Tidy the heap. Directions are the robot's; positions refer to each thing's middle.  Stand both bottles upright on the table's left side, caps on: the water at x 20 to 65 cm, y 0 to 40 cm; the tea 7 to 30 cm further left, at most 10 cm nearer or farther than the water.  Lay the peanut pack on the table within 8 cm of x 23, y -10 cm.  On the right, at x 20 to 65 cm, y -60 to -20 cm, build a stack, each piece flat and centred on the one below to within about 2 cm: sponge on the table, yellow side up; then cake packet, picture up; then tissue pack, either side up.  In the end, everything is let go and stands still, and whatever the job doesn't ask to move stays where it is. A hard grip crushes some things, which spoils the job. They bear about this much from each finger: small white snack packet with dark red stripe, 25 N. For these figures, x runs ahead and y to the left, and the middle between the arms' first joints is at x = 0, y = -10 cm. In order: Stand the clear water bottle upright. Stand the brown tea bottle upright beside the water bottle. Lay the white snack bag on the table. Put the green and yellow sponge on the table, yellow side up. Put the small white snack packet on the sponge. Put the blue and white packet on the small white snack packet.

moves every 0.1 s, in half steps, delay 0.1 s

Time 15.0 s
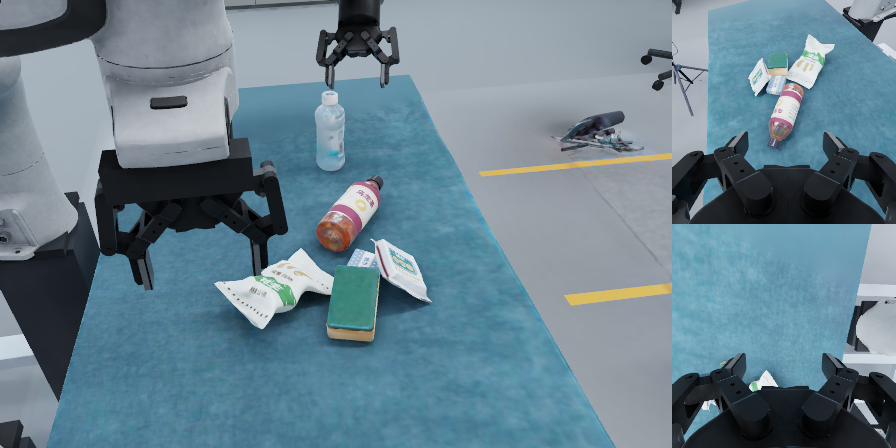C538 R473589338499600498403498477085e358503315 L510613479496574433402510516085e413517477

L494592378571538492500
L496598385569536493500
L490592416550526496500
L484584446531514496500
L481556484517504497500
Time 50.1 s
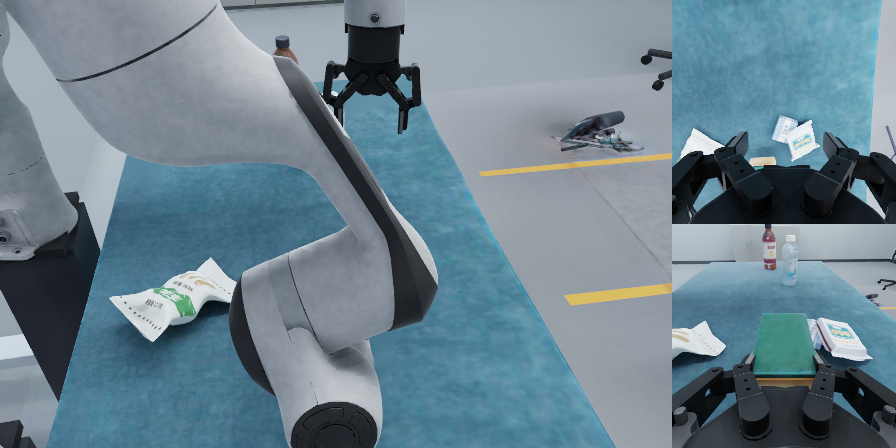C538 R499642385495546589600495508054e441510331 L514612444499599483600500495085e404503450

R519462477501458404490
R520454471501452392490
R519450467502450388490
R517452465500448386490
R515458464499448384490
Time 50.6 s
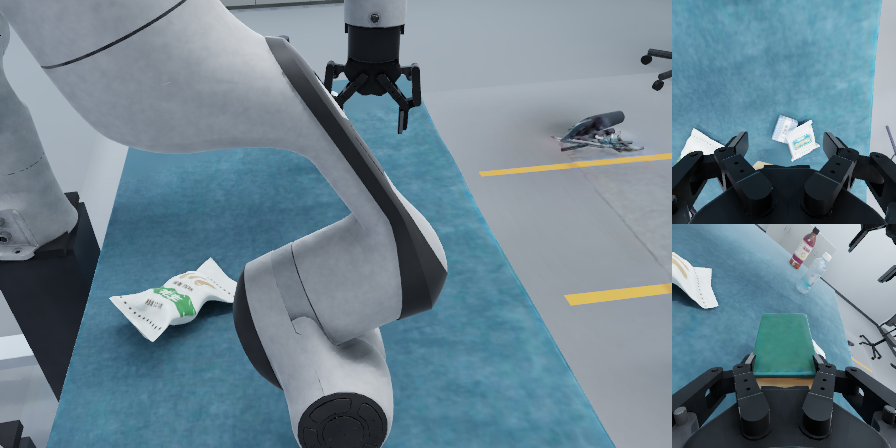C538 R503638383499547588573440533054e439508330 L514612444499599483600500495085e404503450

R515466464497446383490
R513472466497446383490
R513478466495446383490
R513482466495446383490
R515488464492446384490
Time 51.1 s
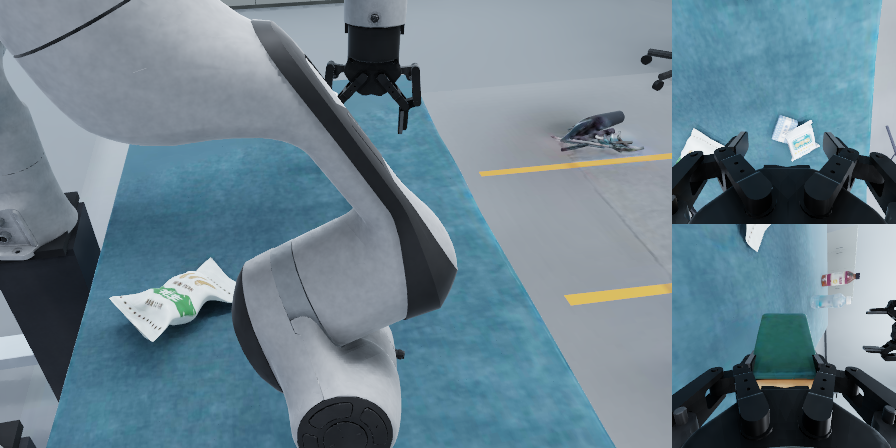C538 R507634378504548588498412548054e437506328 L514612444499599483600500495085e404503450

R517492465492446384490
R521500467491446384490
R523506468491446384490
R523514468490448386490
R524520470490448386490
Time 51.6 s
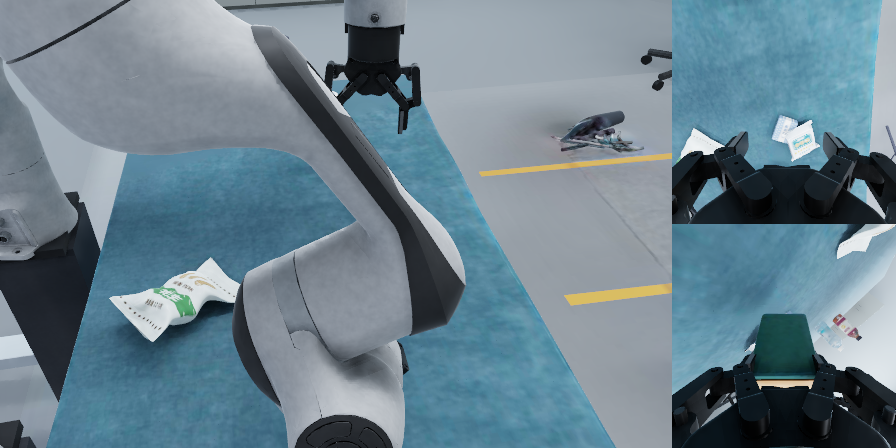C538 R511634373508549587425445537054e438507327 L514612444499599483600500495085e404503450

R524530472491456402490
R525536478494466417490
R520544484497478444490
R516550489501488465490
R511548478500496482514
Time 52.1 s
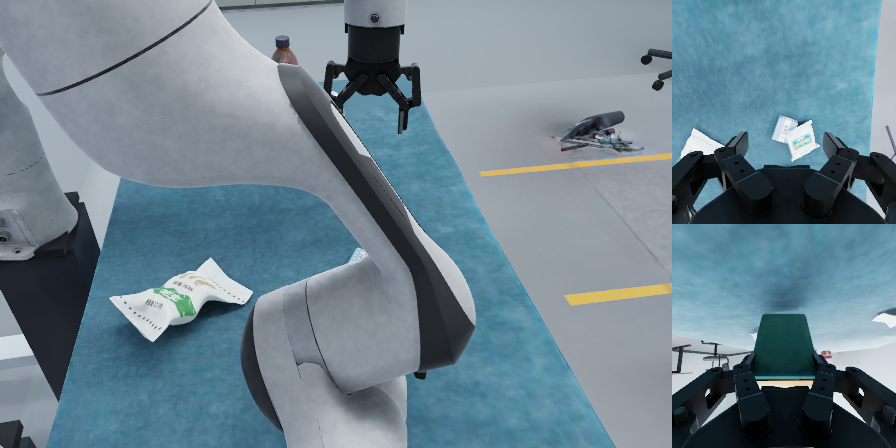C538 R513641369511549587401495515054e442510326 L514612444499599483600500495085e404503450

R507544467500500492507
R506538458497502495507
R503544454495502497500
R502542458492502498500
R501538464492502498500
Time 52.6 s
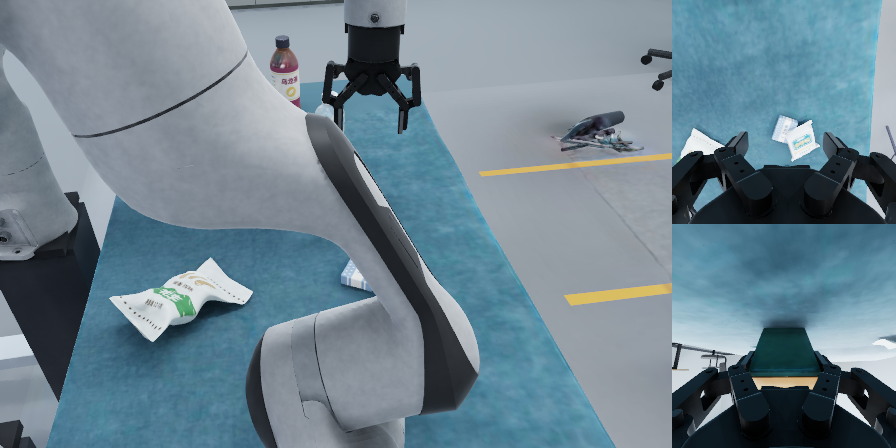C538 R513648365512551585401499514061e447514325 L514612444499599483600500495085e404503450

R502536470490500500500
R502536472490500500500
R501538474488500500500
R499542475488498500500
R499530484490498500500
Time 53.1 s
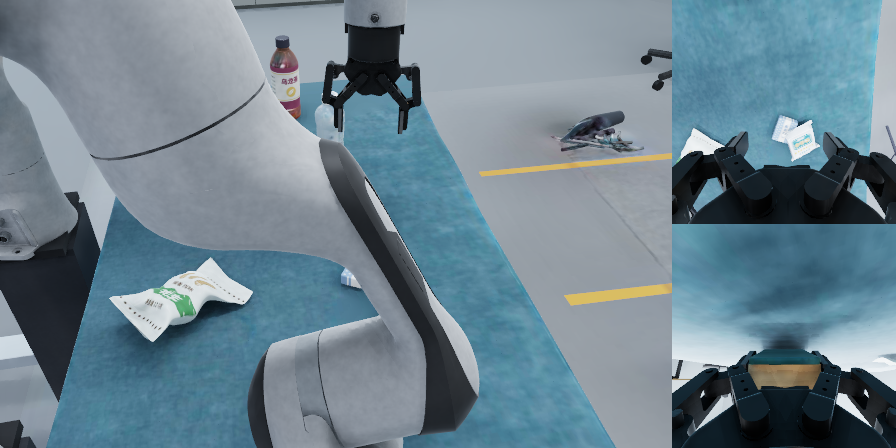C538 R513655360513556582401500516061e450516325 L514612444499599483600500495085e404503450

R498520489494498499500
R499506494
R501496496
R500494498
R498494498
R499494496
R499494496
R499494496
R499494496
R497494495
R497494495
R497494495
